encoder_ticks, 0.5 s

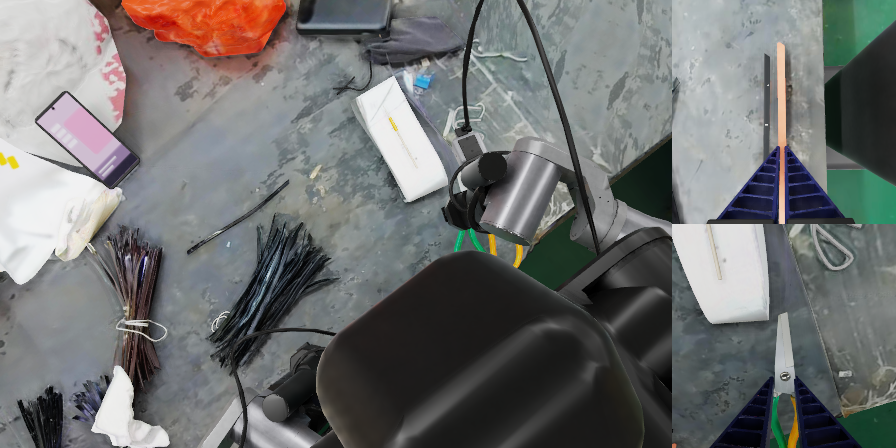R joints 13 -38 15 -130 -23 88 -44, 185 -287 62, 17 -5 -98, -30 -95 -1, 22. L joints -10 42 -64 -121 26 58 112, 113 28 25, 0 -47 -88, -100 0 0, 7. Camera 145 20 1173, 14 -10 -99, -60 -80 0
2200,1615,2214,566,1782,3052,1547,22,1933,2528,1325,672,2345,2704,3320,7

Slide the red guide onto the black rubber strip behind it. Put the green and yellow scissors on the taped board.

2220,1534,2093,660,1644,2967,1447,0,1893,2517,1330,715,2390,2698,3345,4
